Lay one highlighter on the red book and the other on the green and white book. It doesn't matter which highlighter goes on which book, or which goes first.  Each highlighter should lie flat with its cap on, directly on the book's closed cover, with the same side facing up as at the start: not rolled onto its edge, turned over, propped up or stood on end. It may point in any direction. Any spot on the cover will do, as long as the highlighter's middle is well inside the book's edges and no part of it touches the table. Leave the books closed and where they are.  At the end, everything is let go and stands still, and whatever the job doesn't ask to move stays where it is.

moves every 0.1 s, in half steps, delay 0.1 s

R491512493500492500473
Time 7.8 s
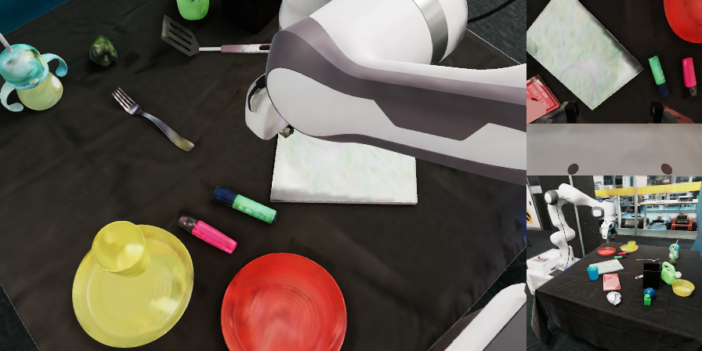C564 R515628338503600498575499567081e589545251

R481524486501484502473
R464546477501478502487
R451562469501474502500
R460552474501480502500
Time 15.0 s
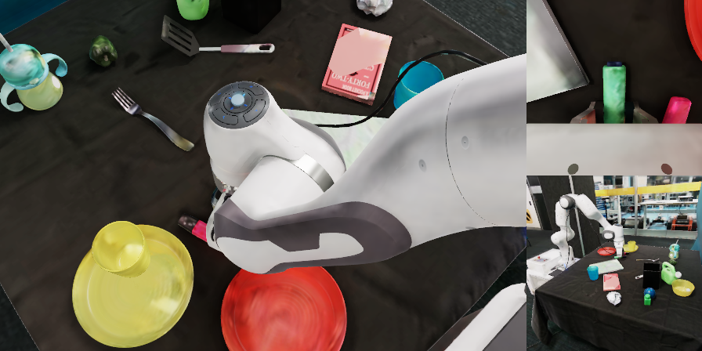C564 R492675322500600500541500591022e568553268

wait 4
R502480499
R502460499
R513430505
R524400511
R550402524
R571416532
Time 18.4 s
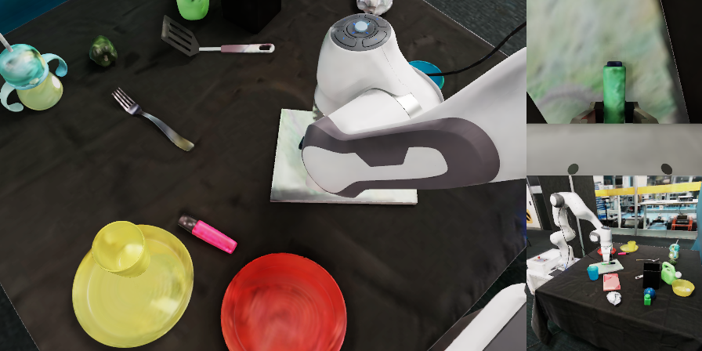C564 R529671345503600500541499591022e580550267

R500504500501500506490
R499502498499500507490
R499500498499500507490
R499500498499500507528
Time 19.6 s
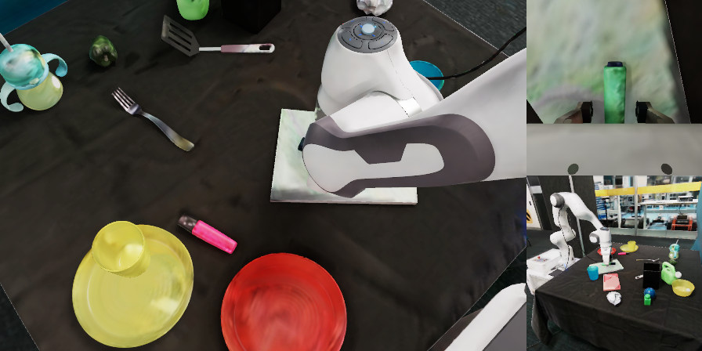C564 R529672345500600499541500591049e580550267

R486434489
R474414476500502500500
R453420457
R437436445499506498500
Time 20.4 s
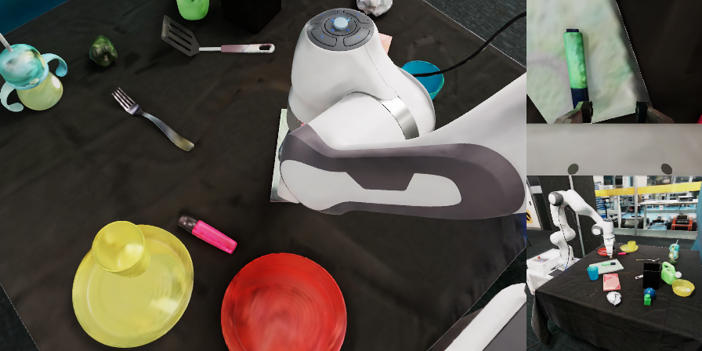C564 R516660335498600501541500591049e583547259

R426490445498506494500
R424490446498506494500
R423492448498508494500
R420496447498508494500
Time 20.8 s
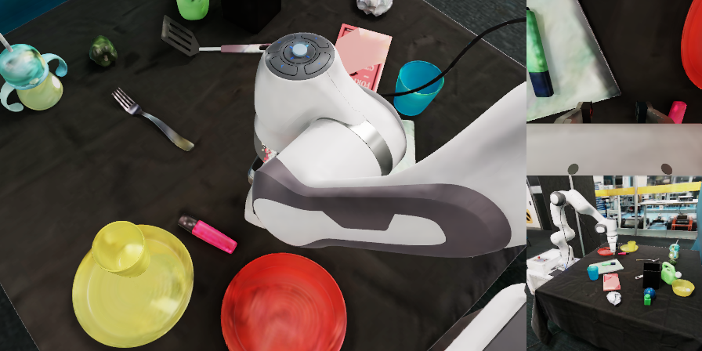C564 R503659324498600500543501590049e581547257

R419498450499508494500
R418502451499506494500
R420508456499506492500
R427512462499506492500
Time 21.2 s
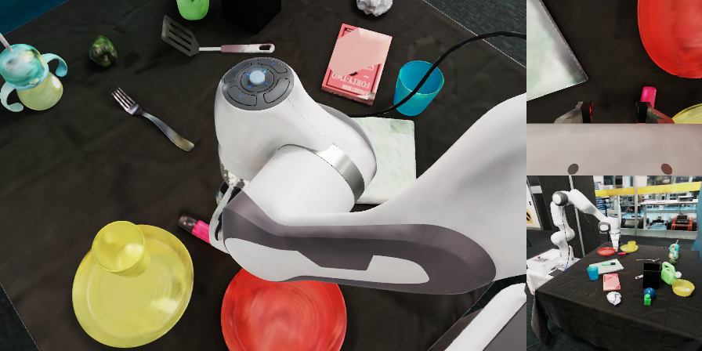C564 R494658315497600500544501590049e579548257

R435514471500506491500
R446516480500506491500
R458512490500504491500
R471518498503504492500
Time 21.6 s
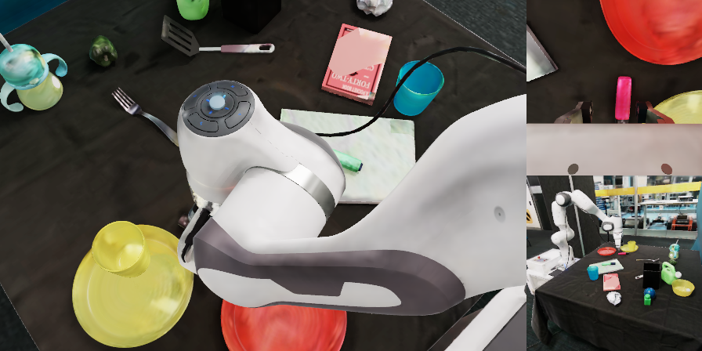C564 R484660308497600499546503589049e575549258

R479520502503504492500
R482522504503504492500
R479522502504504494500
R477522503504504494500
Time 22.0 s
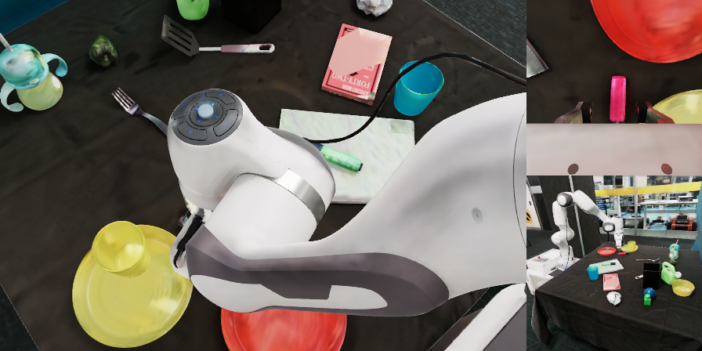C564 R484662308498600498547503588049e573550259

R477524503505504496500
R477524503505502496500
R480520504505502496500
R481514506505502496500
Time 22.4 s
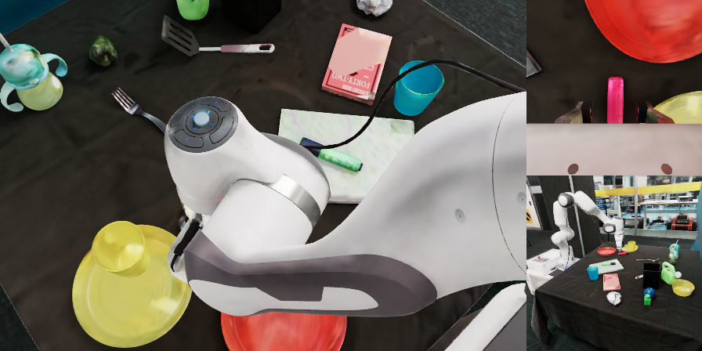C564 R483665307498600497547503588049e571550261

R483508507507502495500
R483506507507502495500
R483504507505502496500
R485506506505502496500
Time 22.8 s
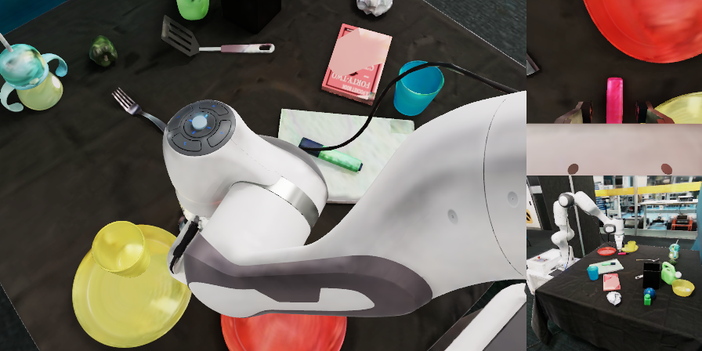C564 R482665307498600498547502588049e570551261

R488506507
R492506506
R498504505
R502500504
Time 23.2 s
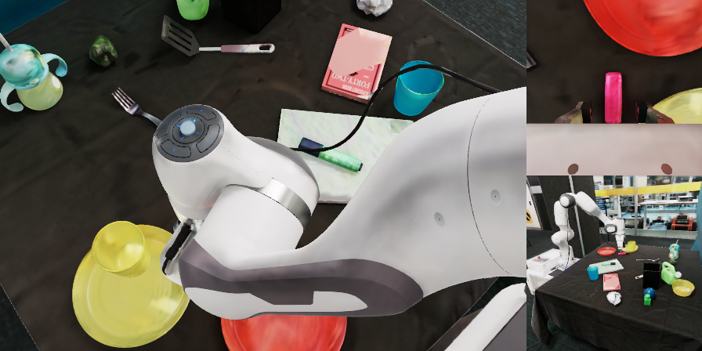C564 R480666307499600500548500588049e569552262

R505498502
R504496500
R504496498
R503496497
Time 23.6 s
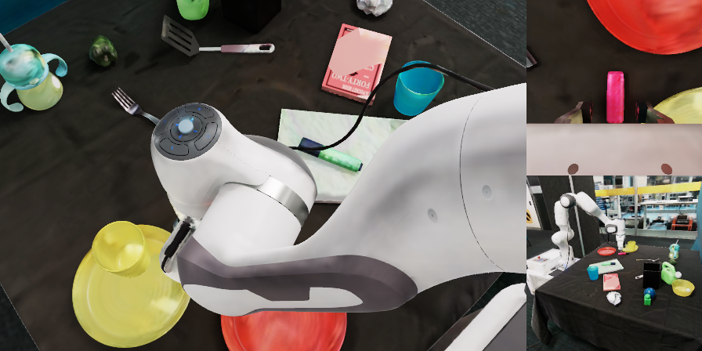C564 R480666308500600500548500588049e569552263

R503496497
R504496498
R504496498
R504496498
R504496498
R504496498
R504496498
R504496498
R504496498
R504496498
hold
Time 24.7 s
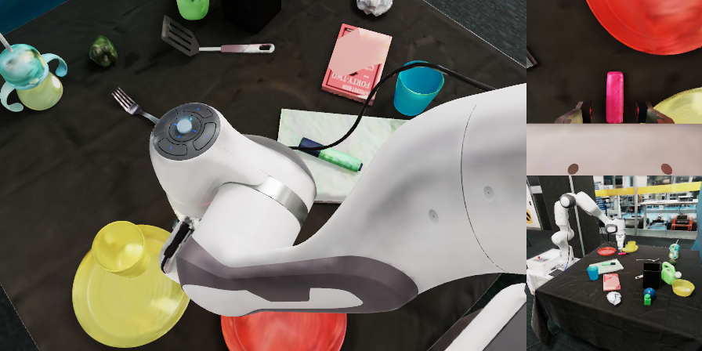C564 R480666308500600500548500588049e569552262

hold
hold
hold
hold
hold
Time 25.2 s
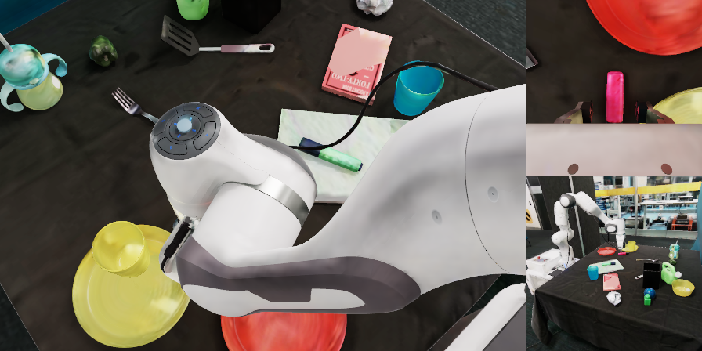C564 R480665308500600500548500588049e569552262

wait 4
R498514501
R498526501
R498526501
R495532504
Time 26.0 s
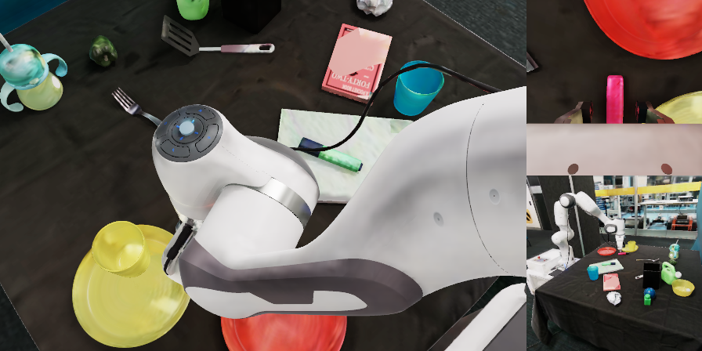C564 R481667307501600500548500588049e569552262

R492536506
R490538507
R486540508
R486536508
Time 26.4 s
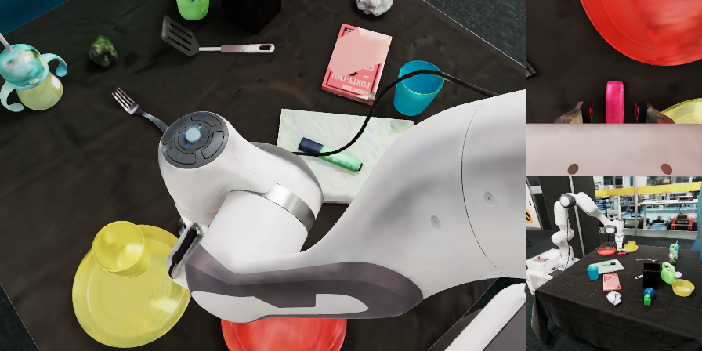C564 R482669306501600500548500588049e569552262

R484536509
R484536509
R486538508
R486534508
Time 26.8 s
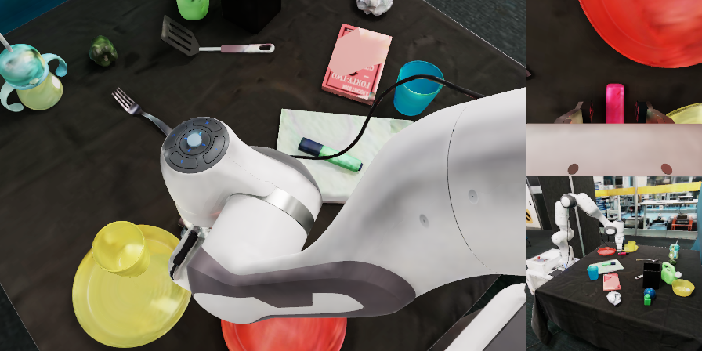C564 R482671307501600500548500588049e568552263

R486528508
R486524508
R486520508
R486520508
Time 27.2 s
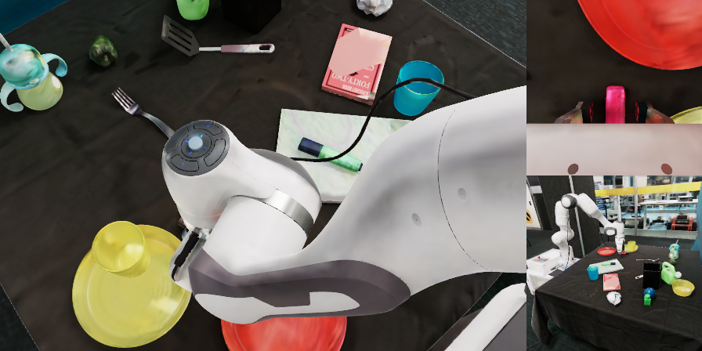C564 R482672307501600499548500588049e567553264

R486520508
R487518506
R487514506
R489506505
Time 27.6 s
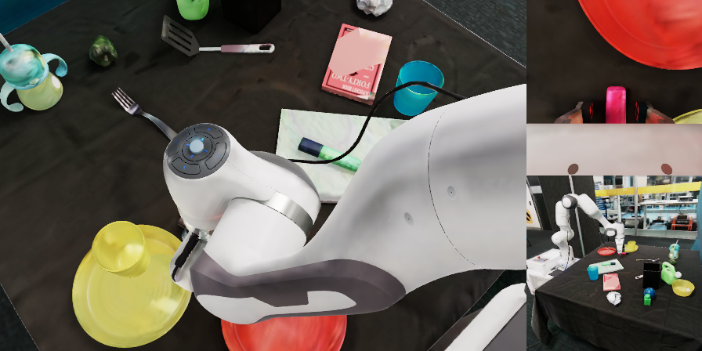C564 R482675307500600500548500588049e566554265

R491500504
R494496502
R498496501
R502496499
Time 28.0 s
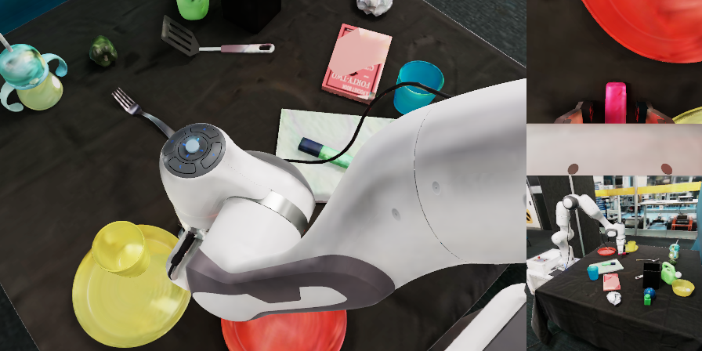C564 R480675308500600500548500588049e565555266

R504498498
R504498498
R504498498
R504498498
R504498498
R504498498
R504498498
R504498498
R504498498
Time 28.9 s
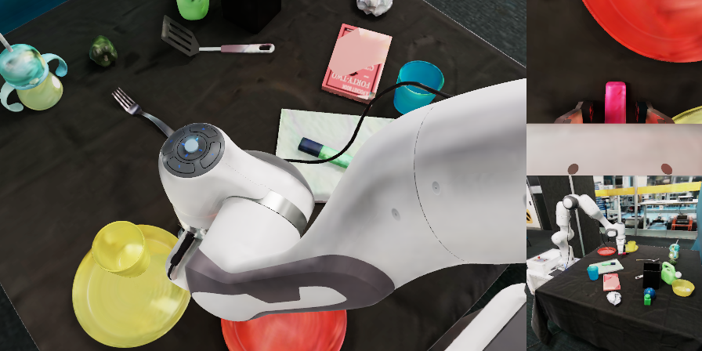C564 R480675308500600500548500588049e565555266

R502498499
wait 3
R502496499500500500460
R502496499500500500460
R502496499500500500466
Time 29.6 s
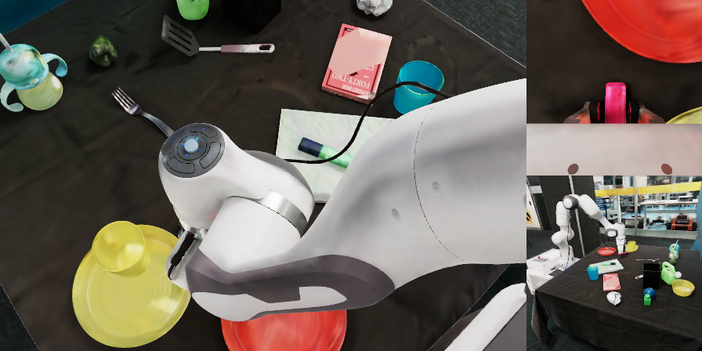C564 R480675308500600500548500588023e565555266

R502496499500500500478
R502496499500500500478
R502496499500500500478
hold
hold
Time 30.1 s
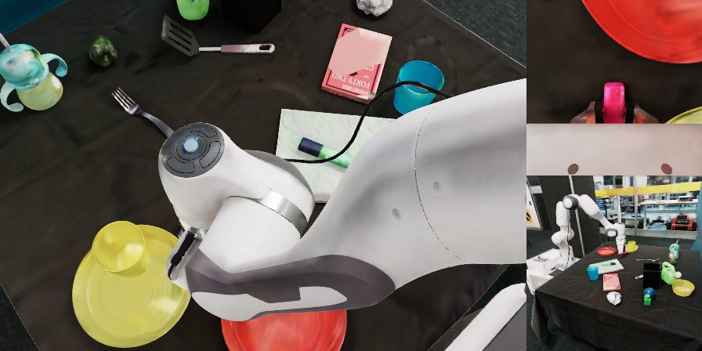C564 R480675308500600500548500588023e565554266

hold
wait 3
R502482499
R502462499
R509432511
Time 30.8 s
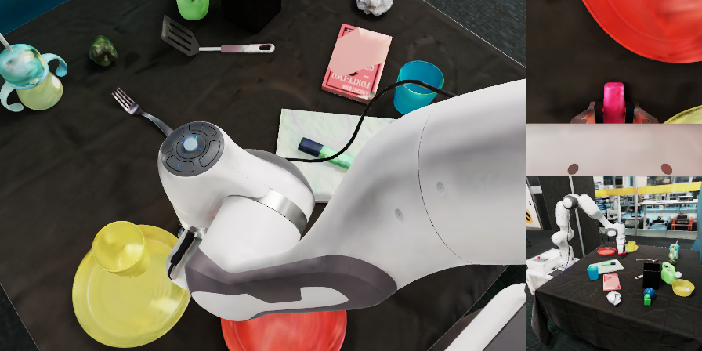C564 R481673308501600500548500588023e566553265

R516408521
R532416543499506503490
R544436561497512503490
R553458573495516504490
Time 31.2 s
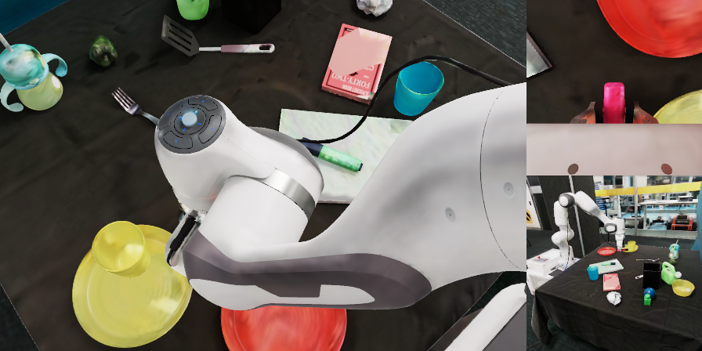C564 R484661312502600502551497586023e571551261

R542482556495512504490
R542498556494512502490
R544504555494514502490
R549506564493516505490
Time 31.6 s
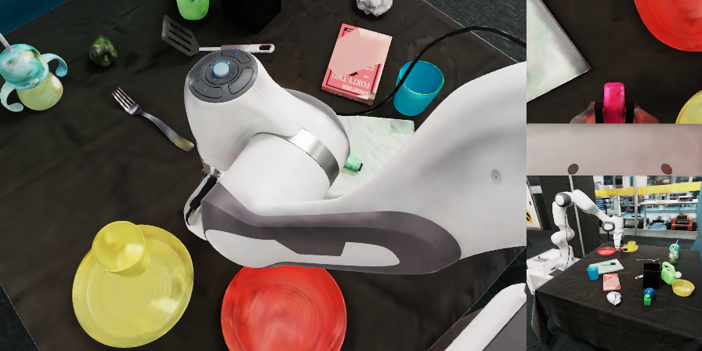C564 R492658322502600502558497581023e575549261

R540504552493512505490
R542504556495512504490
R543504560495514504490
R549504568495516504490
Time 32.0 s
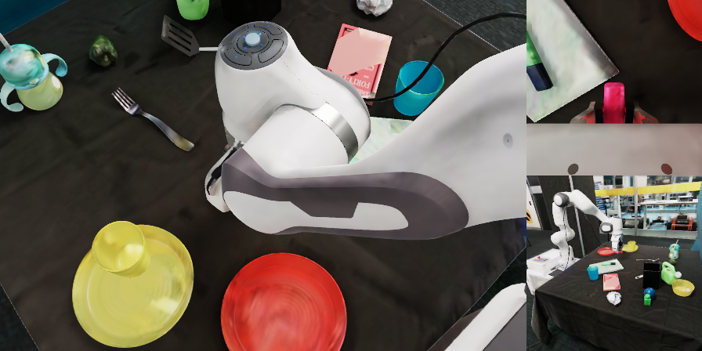C564 R500658332502600502565497576023e576549263

R538504558495514504490
R537504560496514506490
R537504565496514506490
R541504574496516506490
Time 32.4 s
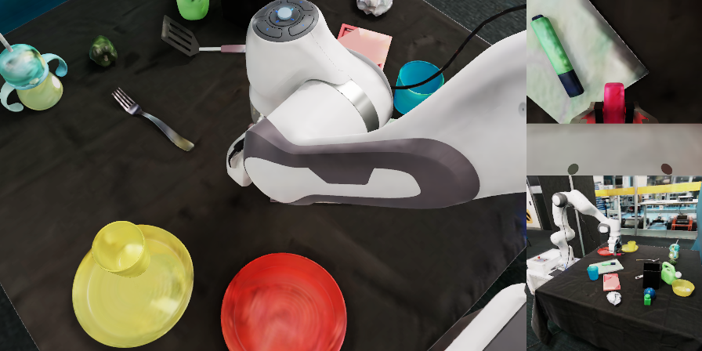C564 R507658339503600502571497571023e578549264

R531504565496512506490
R530506570496514506490
R532510573493514505490
R536514583493516505490
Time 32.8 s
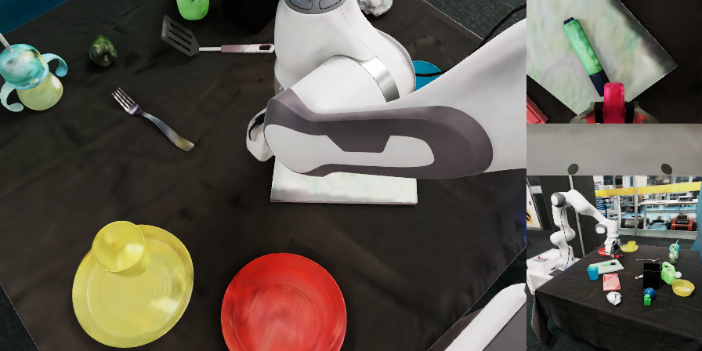C564 R516657349502600502577497563023e579550266

R527516573495512504490
R527518578495514504490
R529520581495514504490
R536518587495516504490
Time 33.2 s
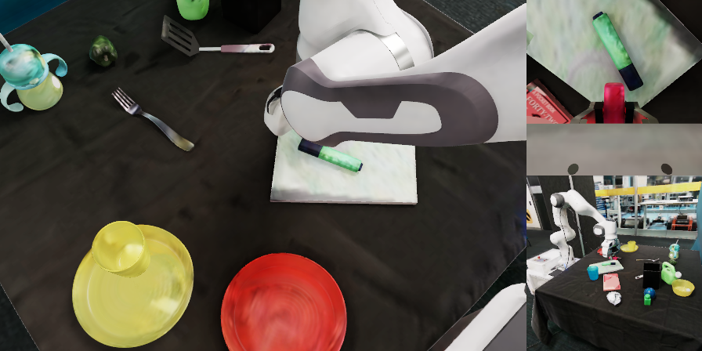C564 R523657358502600502582497557023e580550269

R526518576495514504490
R530518579493514505490
R531518582493514505490
R537518591495516504490
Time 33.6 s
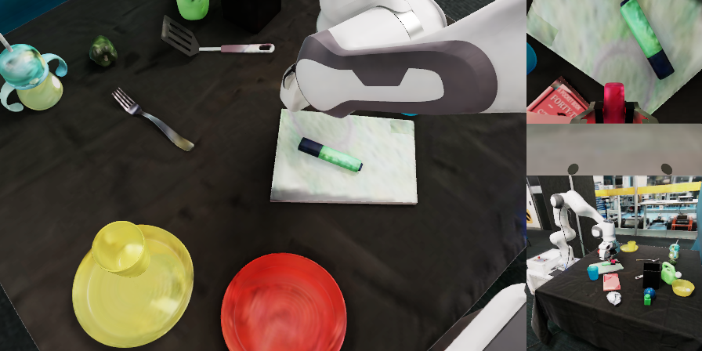C564 R530656367502600502587497549023e579552273

R530520579495512504490
R531524580495514504490
R531526582495514504490
R537528591496516506490
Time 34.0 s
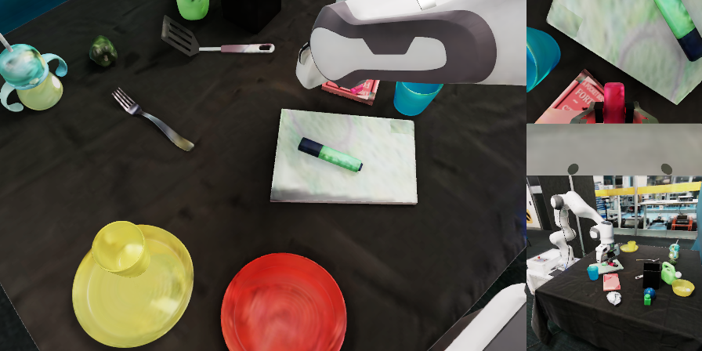C564 R537656376502600502591497542023e579554277

R530526579496514506490
R524542570495508504490
R516552561495502504490
R511558554495498504490
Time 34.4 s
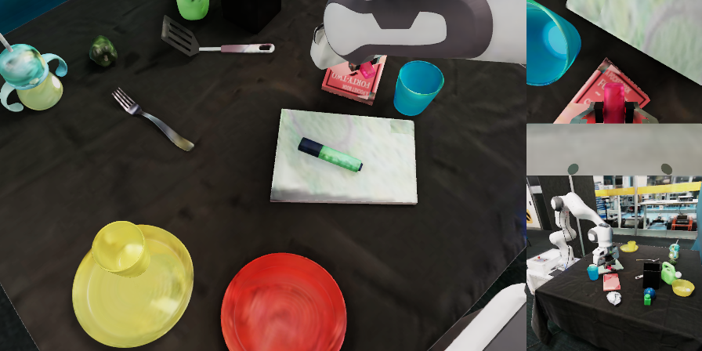C564 R544659385502600501594497535023e579557283

R510556552498498505490
R505548546498498505490
R500544539499498507490
R495542533501496506490
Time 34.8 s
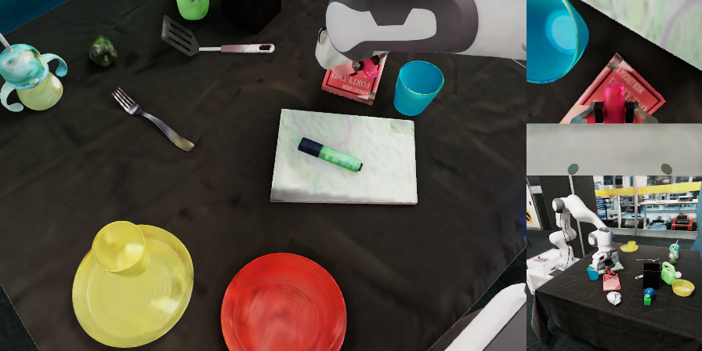C564 R546663388503600499594497535023e577560287

R492542527501496506490
R493544525501496506490
R493544525501498506490
R493544525501498508490
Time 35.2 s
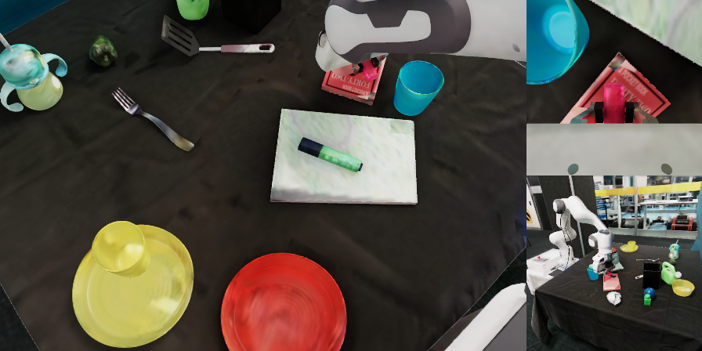C564 R546666389503600499594497535023e577561288

R493542525501498508490
R493536525501498508490
R494530522501498506490
R494526522502498506490
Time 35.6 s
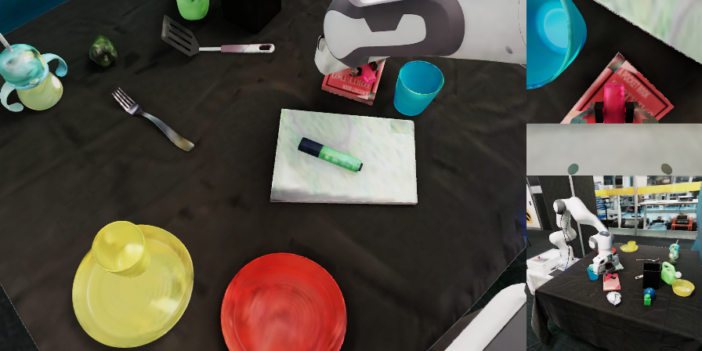C564 R546668389503600499594498535023e576562289

R494524522502496506490
R494524522502496506490
R494524522501496506490
R495522519501498506490
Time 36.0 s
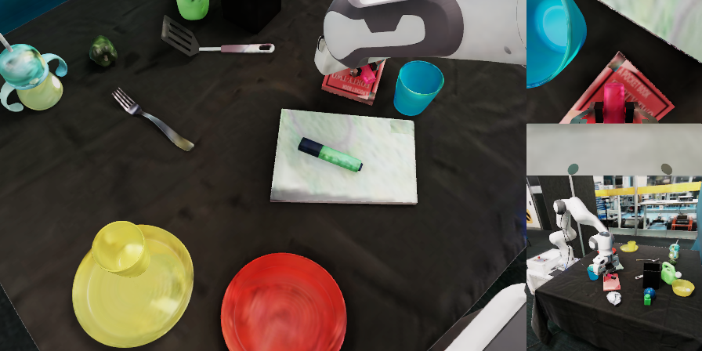C564 R546669390502600500593498536023e576562290

R496518517
R496510511
R494502502
R495496498
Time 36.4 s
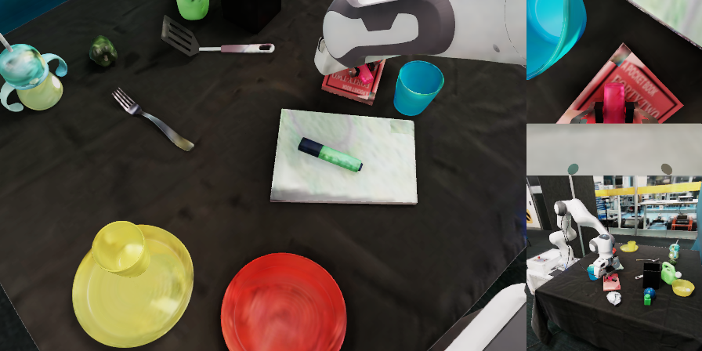C564 R546672392500600500593500536023e576564293

R496494495
R500496496
R502496495
R503496497
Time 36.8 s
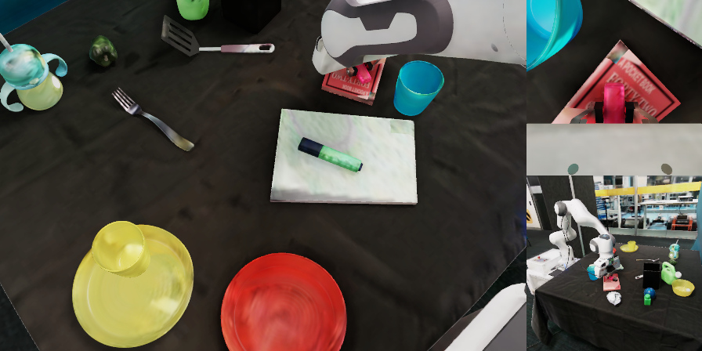C564 R545672392500600500593500536023e576564293

R503496497
R502496495
R502496495
R502496495
R502496495
R502496495
R502496495
R502496495
R502498495
R502498495
R502500495
R502500495
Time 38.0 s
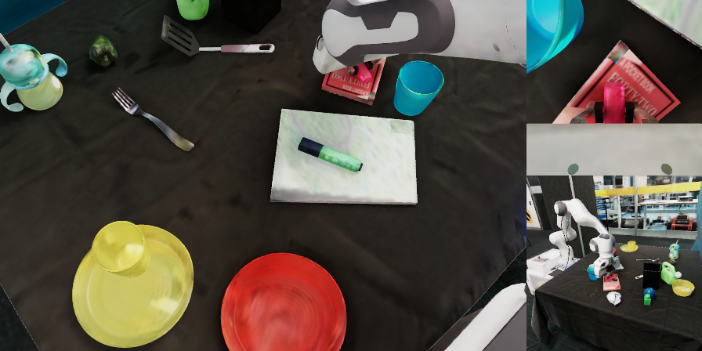C564 R545671392500600500593500536023e576564292

hold
hold
hold
hold
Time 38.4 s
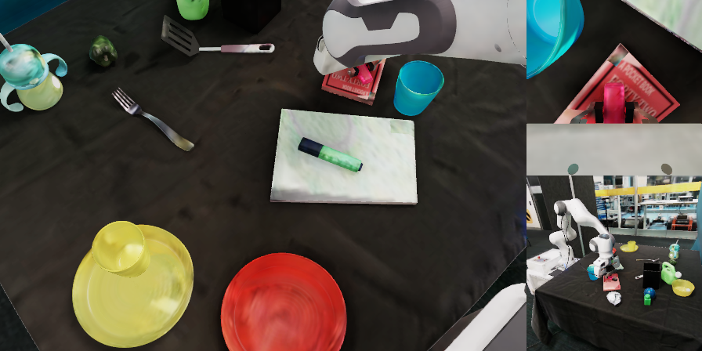C564 R545671392500600500593500536023e576564292

hold
R499500503500500500532
R499500503500500500532
R499500503500500500524
R499500503500500500505
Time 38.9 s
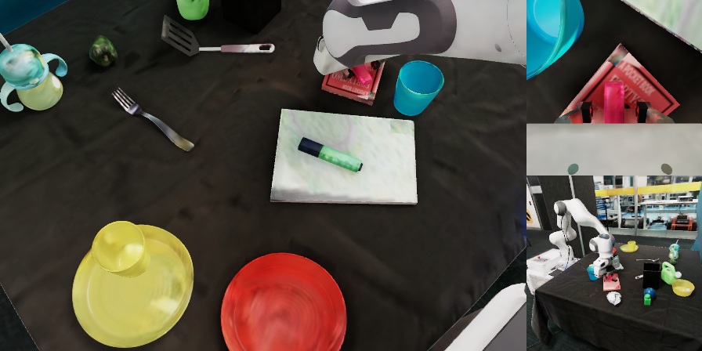C564 R545671392500600500593500536053e576564292

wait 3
R499478503
R499456503
R499420503
R501390502
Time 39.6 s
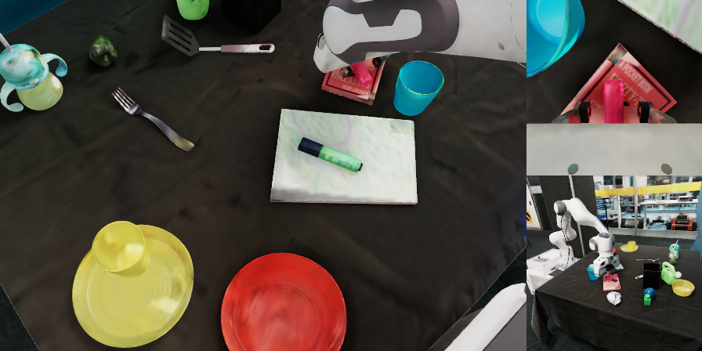C564 R545667392500600499593501536053e577562290

R501378502
R503378501
R503420503
R504460505
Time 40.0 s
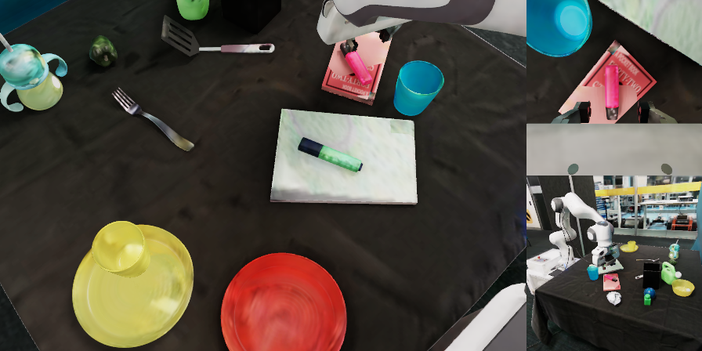C564 R545650391498600499593502536053e579558285

R505496507502500495500
R503512507501500493500
R504514509501500493500
R504514509501500493500
